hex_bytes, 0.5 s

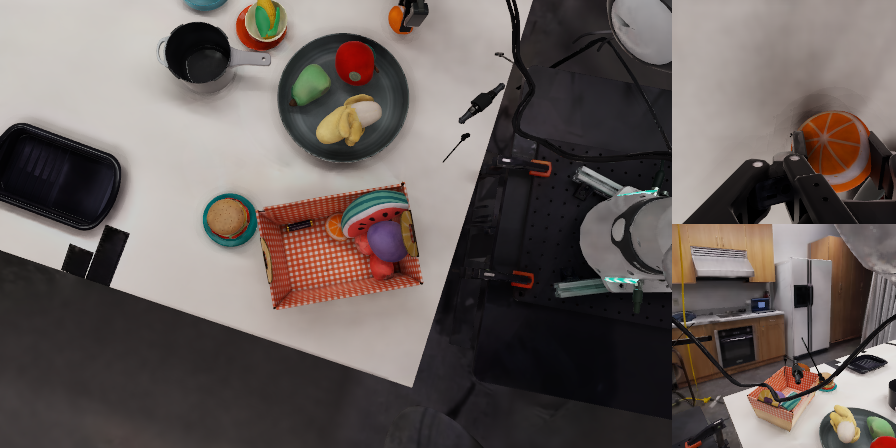R 130 1003 468, -13 95 -28, 6 -28 -96, 43. Camera 1041, 0 100 7, 100 0 0

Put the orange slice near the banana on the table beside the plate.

7FD7F7800800800800F7D
